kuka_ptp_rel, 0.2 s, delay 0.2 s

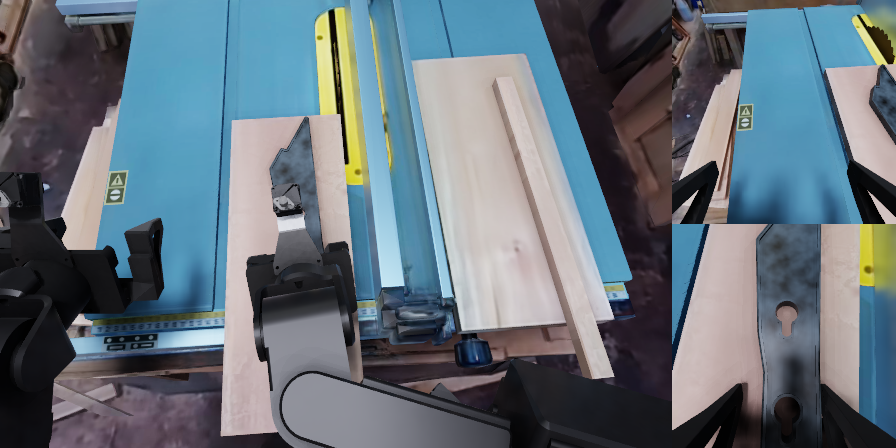R joints -39 -11 78 -70 -36 -64 54, 447 147 34, 58 11 -81, 18 -98 0, 58. L joints 3 -23 6 104 24 0 -53, 456 341 112, 82 0 -58, 0 -100 0, 100. Camera 291 102 513, 39 1 -92, 1 -100 -1

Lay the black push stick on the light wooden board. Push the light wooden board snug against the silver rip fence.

R: PTP_REL {A1 -2.77, A2 0.57, A3 1.56, A4 -3.66, A5 1.41, A6 -3.20, A7 5.23}
R: GRIP(60.3)
L: PTP_REL {A1 -0.16, A2 -0.12, A3 0.06, A4 -0.09, A5 0.31, A6 -0.39, A7 0.49}
L: GRIP(99.4)
